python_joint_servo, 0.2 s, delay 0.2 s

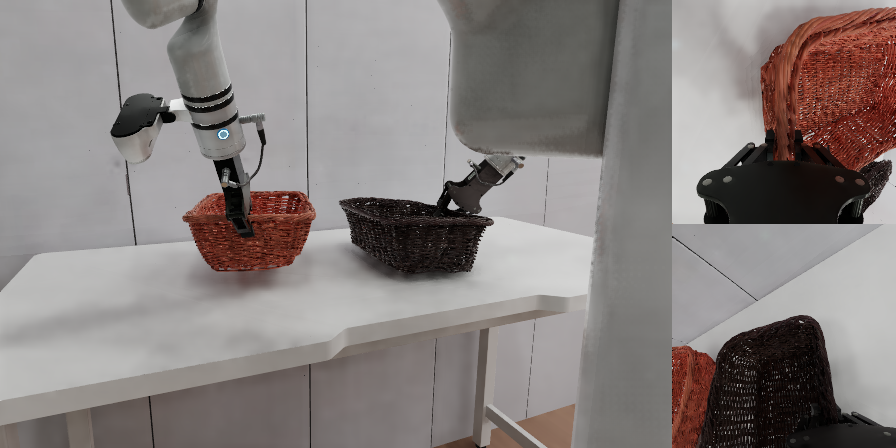R joints 61 74 -21 70 -104 -24 83, 436 -183 79, 46 49 -74, -5 -82 -57, 14. L joints -53 -56 9 -107 20 22 -43, 351 232 109, 47 -29 -84, 81 -25 54, 17. Camera -298 367 235, 90 -39 -19, -39 -92 0
right.servo_j([1.058, 1.285, -0.362, 1.217, -1.821, -0.415, 1.452])
right.gripper.move(0.014)
left.servo_j([-0.930, -0.982, 0.157, -1.873, 0.343, 0.384, -0.745])
left.gripper.move(0.017)

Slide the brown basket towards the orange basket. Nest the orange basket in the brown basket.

right.gripper.move(0.000)
left.servo_j([-0.978, -0.931, 0.164, -1.902, 0.315, 0.356, -0.745])
left.gripper.move(0.000)
